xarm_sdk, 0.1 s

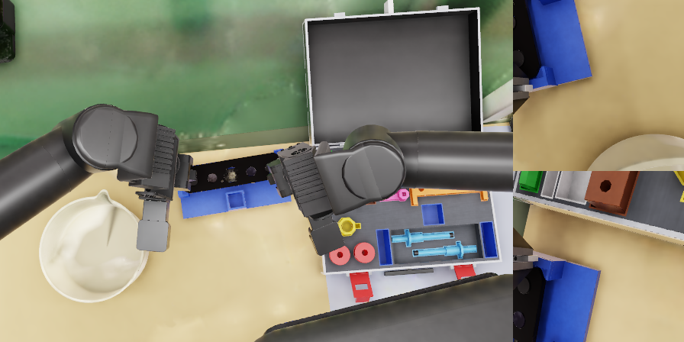R 320 -34 52, 31 5 -95, -17 98 -1, 6. L 336 166 48, 0 -1 -100, 29 96 0, 6. Camera 190 50 904, 15 -3 -99, -22 -98 0
right.set_servo_cartesian([320.5, -33.8, 52.4, -179.7, 18.1, -169.8])
right.set_gripper_position(49)
left.set_servo_cartesian([336.4, 165.5, 47.6, -179.7, 0.2, 163.2])
left.set_gripper_position(49)

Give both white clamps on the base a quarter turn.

right.set_servo_cartesian([318.4, -32.8, 51.3, -179.8, 17.7, -179.4])
right.set_gripper_position(0)
left.set_servo_cartesian([335.6, 167.4, 47.4, -179.6, 0.2, 172.7])
left.set_gripper_position(0)
